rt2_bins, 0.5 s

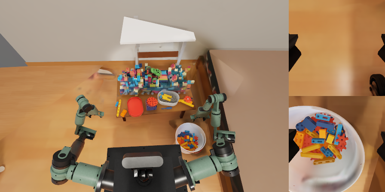R 403 -462 3, -2 1 -100, 0 -100 -1, 75. L 441 372 94, 10 -1 -100, -6 -100 0, 75. Camera -130 -16 1263, 54 0 -84, -5 -100 -2

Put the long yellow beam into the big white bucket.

0 129 129 128 128 128 128 0 168 42 156 128 107 120 0
